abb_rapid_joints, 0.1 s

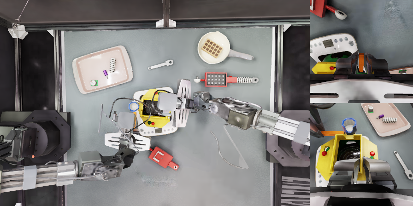R joints -20 13 28 66 10 -75, 137 14 93, 7 72 -69, 100 -9 0, 4. L joints -6 10 30 24 52 -109, 37 117 73, 32 -5 -94, 9 100 -2, 11. Camera 149 -1 773, -3 6 -100, 0 -100 -6
T_ROB_R: MoveAbsJ [-19.6,12.6,27.9,66.1,10.4,-75.4], vmax, fine, tool0;
T_ROB_R: g_MoveTo 4.0;
T_ROB_L: MoveAbsJ [-6.3,9.5,29.7,24.4,51.6,-108.5], vmax, fine, tool0;
T_ROB_L: g_MoveTo 11.1;

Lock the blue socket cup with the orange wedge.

T_ROB_R: g_MoveTo 0.0;
T_ROB_L: MoveAbsJ [-5.3,10.2,29.6,24.4,51.4,-107.5], vmax, fine, tool0;
T_ROB_L: g_MoveTo 0.0;
